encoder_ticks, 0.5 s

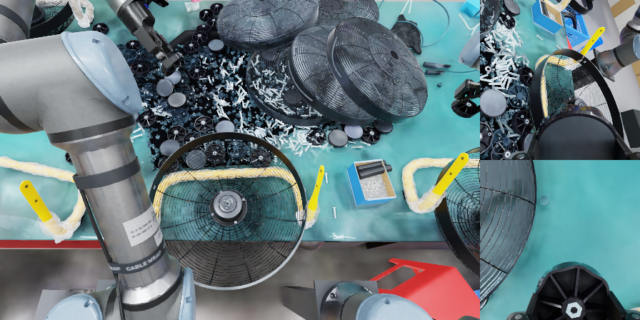R joints -117 -126 -81 -58 91 -7, 582 -727 164, 9 -3 -100, -35 -94 -1, 64. L joints -76 -137 -45 -142 65 105, 608 178 308, -61 -59 -53, -69 8 72, 65. Camera 86 -5 819, 42 0 -91, 0 -100 0
714,614,1125,1390,3084,1968,64,1185,486,1535,435,2788,3245,65

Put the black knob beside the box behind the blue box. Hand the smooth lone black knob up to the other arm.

665,347,1414,1373,3115,1692,24,1098,380,1636,60,2501,3561,25
